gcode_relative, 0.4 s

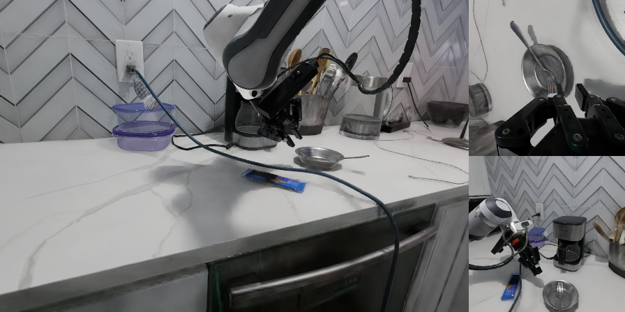R 551 -189 82, -9 -65 -76, 8 75 -65, 20. Camera 49 325 262, 79 -53 -32, -54 -84 6

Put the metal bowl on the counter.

G91 G1 X-0.4 Y0.4 Z0.2 A0.0 B0.0 C0.0 S20.3
